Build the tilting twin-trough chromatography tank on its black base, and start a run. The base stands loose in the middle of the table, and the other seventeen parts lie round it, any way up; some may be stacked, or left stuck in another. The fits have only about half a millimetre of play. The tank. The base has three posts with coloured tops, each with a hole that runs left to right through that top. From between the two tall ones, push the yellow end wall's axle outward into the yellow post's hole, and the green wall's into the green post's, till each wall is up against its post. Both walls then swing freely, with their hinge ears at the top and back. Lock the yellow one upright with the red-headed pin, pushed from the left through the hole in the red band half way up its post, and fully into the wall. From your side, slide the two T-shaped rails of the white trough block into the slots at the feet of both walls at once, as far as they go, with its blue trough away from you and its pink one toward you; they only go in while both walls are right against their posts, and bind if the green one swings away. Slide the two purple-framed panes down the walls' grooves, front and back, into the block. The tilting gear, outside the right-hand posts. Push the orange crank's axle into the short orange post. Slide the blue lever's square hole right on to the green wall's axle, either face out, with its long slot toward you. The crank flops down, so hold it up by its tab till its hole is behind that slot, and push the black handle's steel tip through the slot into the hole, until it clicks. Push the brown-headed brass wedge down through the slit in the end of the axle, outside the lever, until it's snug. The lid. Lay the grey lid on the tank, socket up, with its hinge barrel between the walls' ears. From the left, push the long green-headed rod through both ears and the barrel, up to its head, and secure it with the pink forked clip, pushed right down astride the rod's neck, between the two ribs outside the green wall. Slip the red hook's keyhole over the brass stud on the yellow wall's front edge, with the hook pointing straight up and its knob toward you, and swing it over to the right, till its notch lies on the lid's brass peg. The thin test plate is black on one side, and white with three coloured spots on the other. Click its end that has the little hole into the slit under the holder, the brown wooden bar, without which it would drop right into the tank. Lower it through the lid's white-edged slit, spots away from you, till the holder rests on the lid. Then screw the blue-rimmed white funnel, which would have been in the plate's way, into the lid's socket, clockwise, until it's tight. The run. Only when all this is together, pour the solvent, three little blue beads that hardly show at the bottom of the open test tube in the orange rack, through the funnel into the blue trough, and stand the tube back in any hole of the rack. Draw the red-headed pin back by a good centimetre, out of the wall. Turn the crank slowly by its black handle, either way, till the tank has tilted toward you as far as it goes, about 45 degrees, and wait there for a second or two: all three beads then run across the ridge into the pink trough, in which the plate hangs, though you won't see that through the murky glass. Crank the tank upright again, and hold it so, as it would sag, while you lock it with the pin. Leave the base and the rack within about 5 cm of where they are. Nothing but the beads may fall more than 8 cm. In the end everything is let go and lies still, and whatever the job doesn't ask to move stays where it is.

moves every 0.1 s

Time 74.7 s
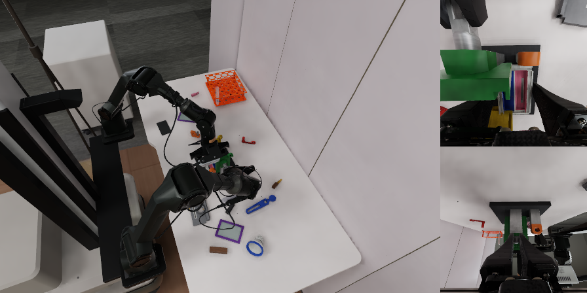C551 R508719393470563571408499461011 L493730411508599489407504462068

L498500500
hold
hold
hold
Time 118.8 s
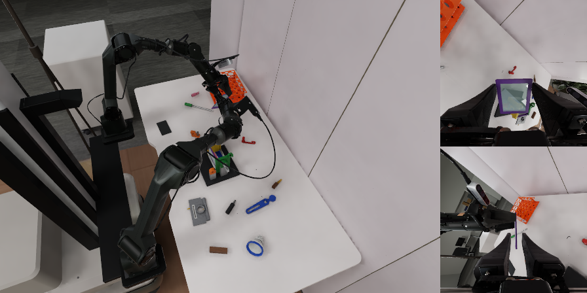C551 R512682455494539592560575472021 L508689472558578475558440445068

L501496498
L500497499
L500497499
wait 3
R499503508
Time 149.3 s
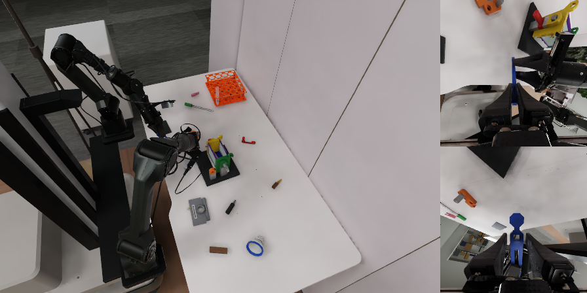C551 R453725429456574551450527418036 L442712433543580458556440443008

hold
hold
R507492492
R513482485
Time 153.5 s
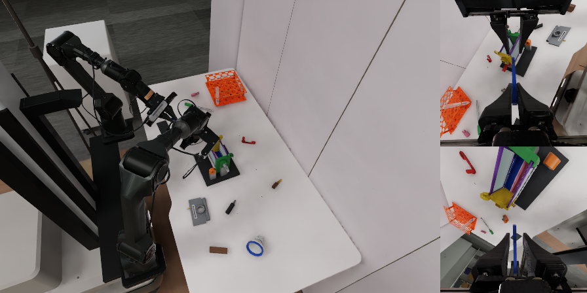C551 R480697419489589543441529425025 L459692435567572482443535426008

hold
hold
R499506504
R499510507501499500500
R498512509
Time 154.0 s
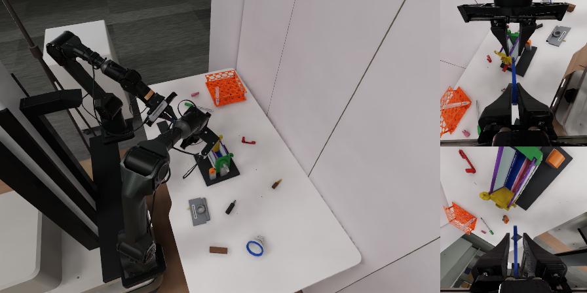C551 R480699420489589544441530425025 L459692434567572482443535426008

R498511508
R497509506501500500500
R498505504
R498505503
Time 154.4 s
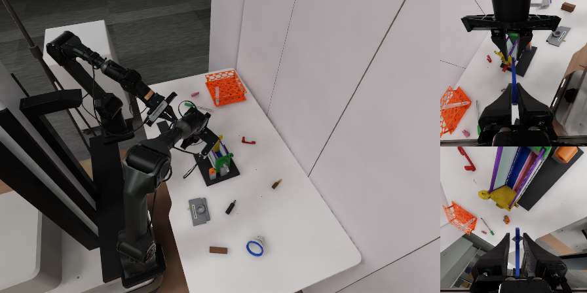C551 R480701422490589545442531425025 L459692434567572482443535426008

R497508502
R497510502
R497510502
R497508500
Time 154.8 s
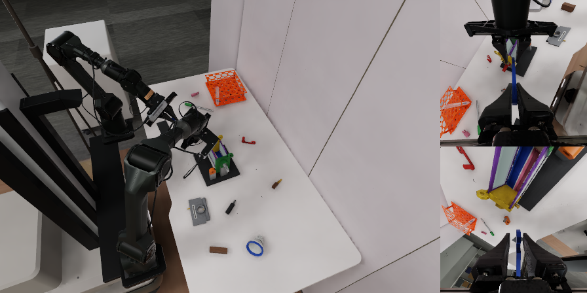C551 R480703424490589545441532425025 L459692434567572482443535426008

R497505499
R497503498
R497503498
R498503498
R498503498
R498503498
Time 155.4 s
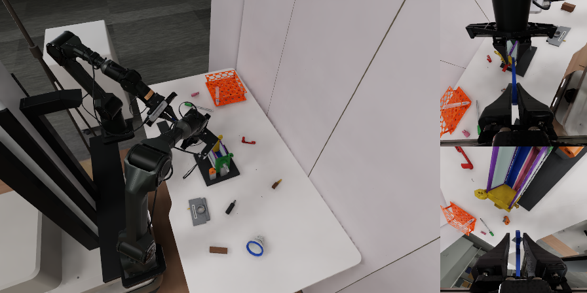C551 R479704424490589545441531425025 L459692434567572482443535426008

R499502498
hold
hold
R500500500500499499475
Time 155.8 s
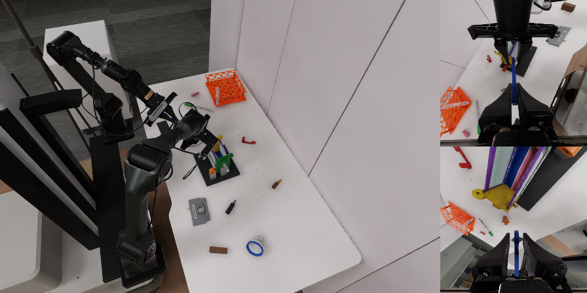C551 R479705423489589545442531425018 L459692434567572482443535426008

R500500500500500499475
R500500500500500500489
R500500500500500500493
R500500500500500500493
R500500500500500500493
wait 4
L500500500500500500514
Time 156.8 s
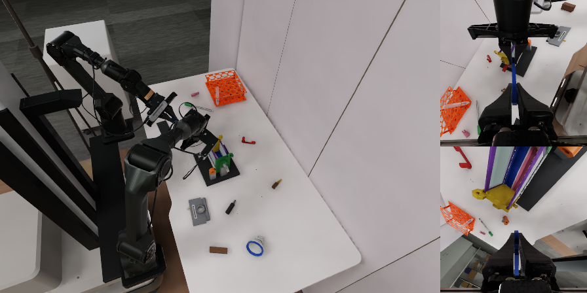C551 R479705423489589545442531425008 L459692434567572482443535426009

L500500500500500500512
L500500500500500500509
hold
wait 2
L493494503
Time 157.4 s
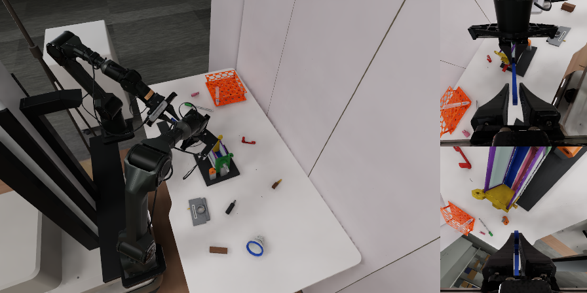C551 R479705423489589545442531425008 L459692434567572482443535426019

L487488505
L478478508
L472471509
L479479507
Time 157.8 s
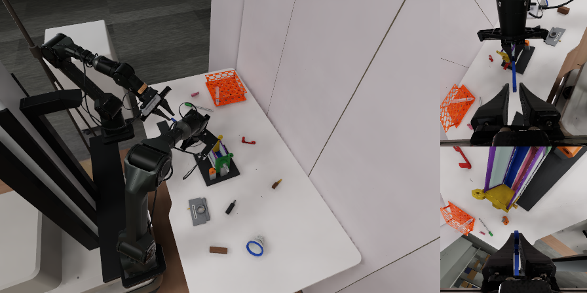C551 R479705423489589545442531425008 L453685436567572482442535426019

L487489504
L494497501
L497498501
L498498501
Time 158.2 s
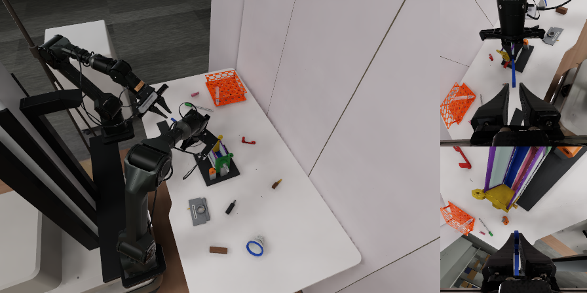C551 R479705423489589545442531425008 L451684437567572482442535426019

L498498501
L499498500
hold
hold
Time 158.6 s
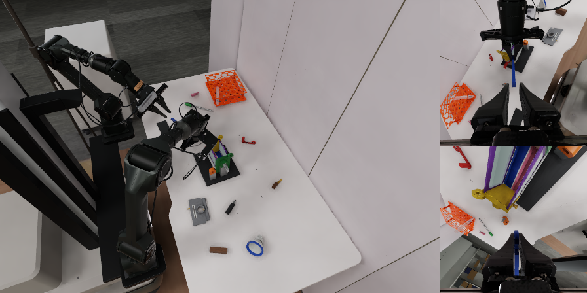C551 R479705423489589545442531425008 L451683437567572482442535426019

hold
R516498480499494493493
R532497461497487486493
R542496443495482480493 L517511517503494498514
R546494435494480478493 L534522533507489496514
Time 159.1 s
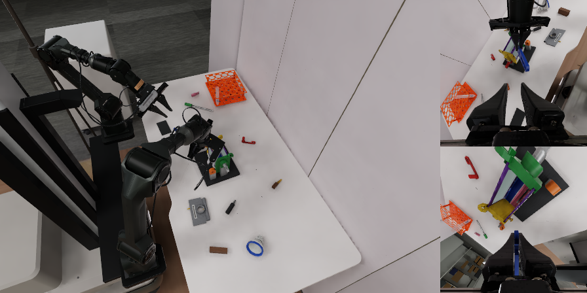C551 R487704412495591541457535417008 L453683440569571485446536424029

R540495430493478478493 L543532545509487494508
R536496429491476479493 L543541550511488495500
R530498427490475480493 L536548550508490496500
R526499425488475481493 L530553548506492497500
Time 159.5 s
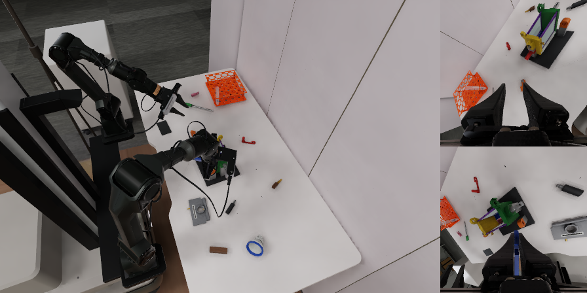C551 R499703390506594533488533407008 L467697456572569503459546421033

R519501423487474482493 L519559542500496498500
R514502422485474483493 L510563537495498498500
R508504421484473485493 L494567519482500497500
R503505421483473486493 L482567505471500496500
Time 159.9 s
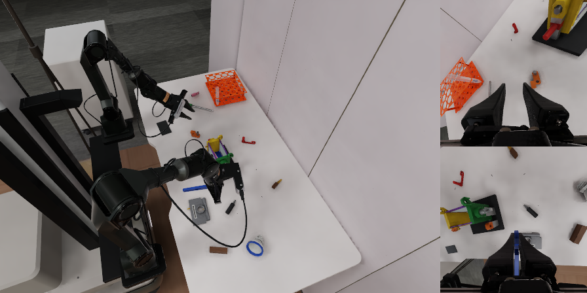C551 R503703366515596522520519404008 L469718470573569502465540415033

R497506421482472488493 L474550487460497493500
R492508421481471490493 L472532476455495490500
R493505447486480494493 L481513476467497492500
R495502471492489497493 L491502482481499494500
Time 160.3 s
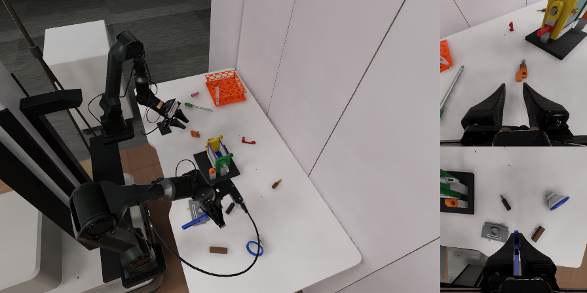C551 R501705346520597511547500412008 L462730467579559482473507404033

R498500489497497499493 L496499488492501498500
R499499495 L496500491496501500500
R499499495 L496501492496501500500
R500499495 L496501492497501500500
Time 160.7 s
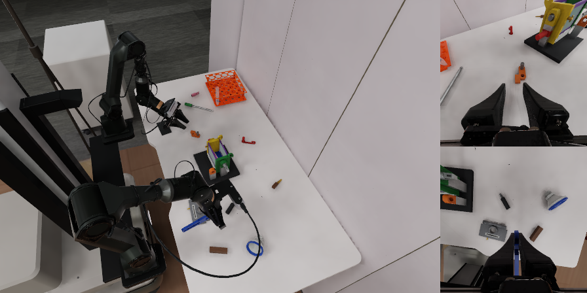C551 R501705345521597511548499412008 L462729466580557480473505404033

R499500496 L496501493
R499500497 L497500495
R499500498 L499500497
L500500499
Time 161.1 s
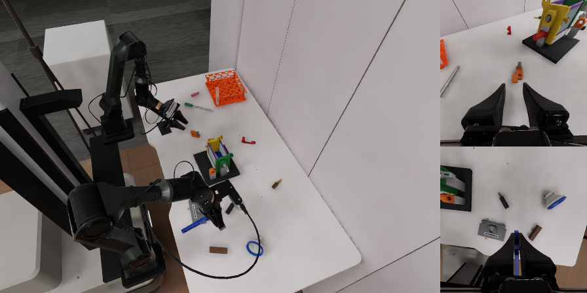C551 R501705344520597510548499412008 L462729465580557479473503404033

hold
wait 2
L506505498
L511509496
L514510496500501500500
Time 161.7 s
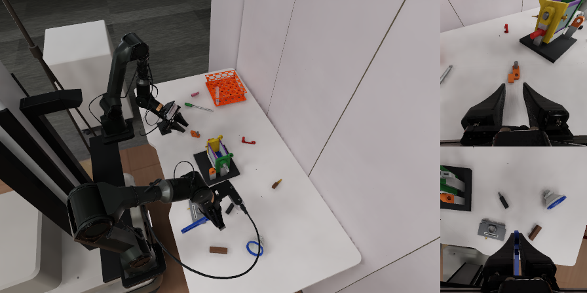C551 R501705344520597510548499412008 L462731463579557477471501404033

L515508500
L514506502
L510504502
L509503502
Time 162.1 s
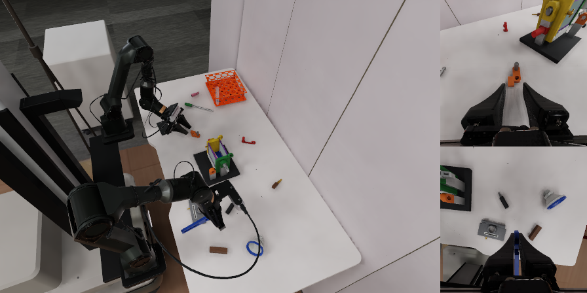C551 R501705344520597510548499412008 L465734462578558476470501404033

L510503502
L511504502
L511504502
L509503502
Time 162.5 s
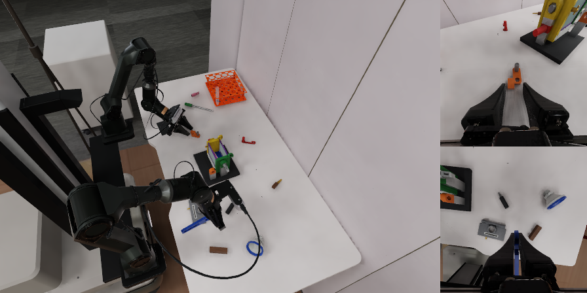C551 R501705344520597510548499412008 L467735461578558476470501405033

L507501502
L505500503
L505499503
L505499503
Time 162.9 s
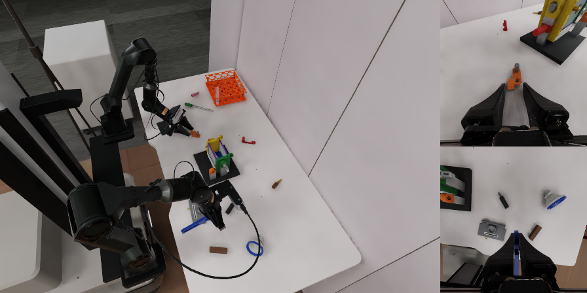C551 R501705344520597510548499412008 L468735461578558477470501404033

L505499503
L503499503
L502500502
hold
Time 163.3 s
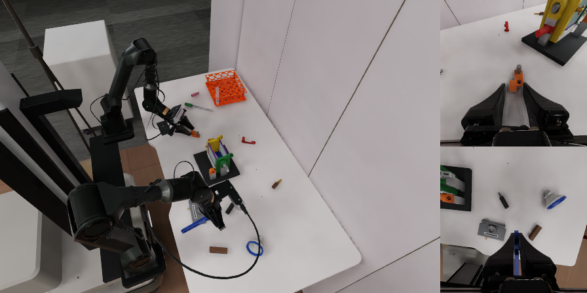C551 R501705344520597510548499412008 L468735462579557477471502404033

L500500501500500500467
L500500500500500501467
L500500500500500501481
L499500500500500500487
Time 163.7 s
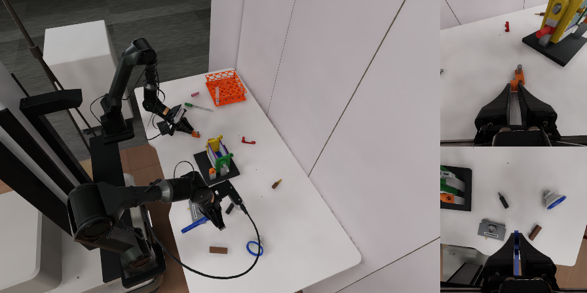C551 R501705344520597510548499412008 L469735462579557478472501404013

L499500500500500500487
L499500500501500500487
hold
hold
hold
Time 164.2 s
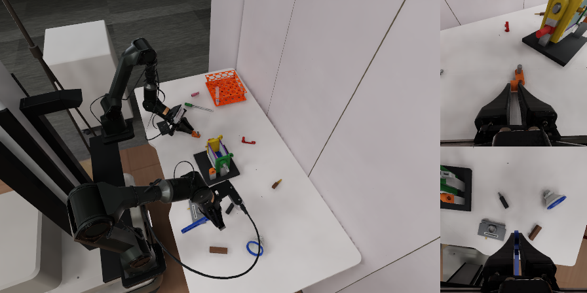C551 R501705344520597510548499412008 L469735462579557478471502404013

hold
L501488501
L502476502
L513457506503500493490
